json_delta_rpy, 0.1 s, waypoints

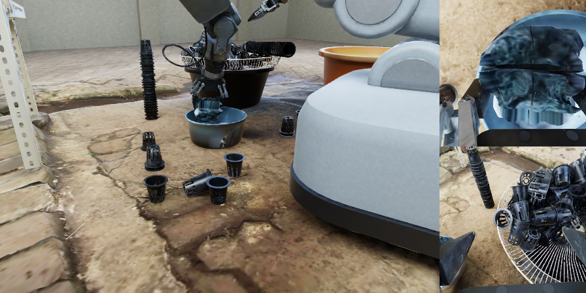R 421 -339 372, 77 20 -60, 26 -97 1, 101. L 423 -40 104, 32 -17 -93, -73 -66 -14, 76. Camera -176 809 402, 50 -78 -39, -84 -54 0

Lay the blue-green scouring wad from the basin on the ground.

{"left": {"position": {"x": -16.5, "y": 31.9, "z": 28.9}, "rotation": {"roll": -0.1, "pitch": -0.3, "yaw": -0.4}, "grip": 0.70}}
